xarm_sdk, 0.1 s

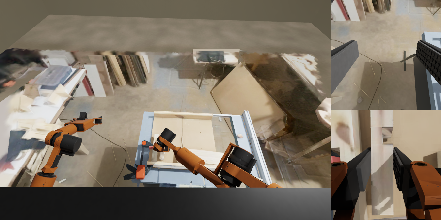R 484 9 46, 41 -5 -91, -14 -99 0, 25. L 549 388 278, 73 1 -68, 1 -100 0, 73. Base. Camera 57 0 987, 62 0 -79, 0 -100 0
right.set_servo_cartesian([484.1, 9.3, 46.3, -179.7, -24.2, -8.0])
right.set_gripper_position(288)
left.set_servo_cartesian([549.5, 387.8, 278.2, 179.7, -47.0, 1.0])
left.set_gripper_position(850)
base.move(0.0, 0.0, 0.0)

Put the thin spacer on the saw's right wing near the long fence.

right.set_servo_cartesian([482.9, 10.6, 55.7, -179.5, -23.9, -8.3])
right.set_gripper_position(196)
left.set_servo_cartesian([549.3, 387.9, 278.1, 179.7, -46.9, 1.0])
base.move(-0.1, -0.1, 0.0)
